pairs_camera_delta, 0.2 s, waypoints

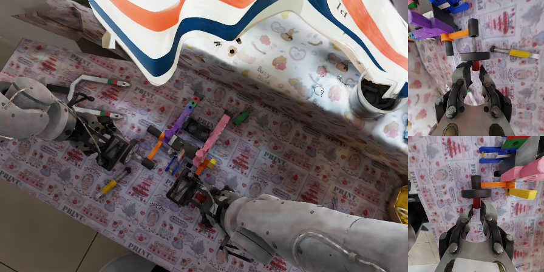R 4 142 976, -41 -6 91, 56 -80 20, 15. L -196 18 1006, 55 27 79, -57 82 11, 14. Camera 1030, 0 -23 -97

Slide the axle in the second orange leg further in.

R: rotation rx=+0.1 ry=+0.0 rz=+0.1 grip=-15 | L: position x=+6 y=+3 z=-2 rotation rx=+0.0 ry=+0.2 rz=+0.1 grip=-14
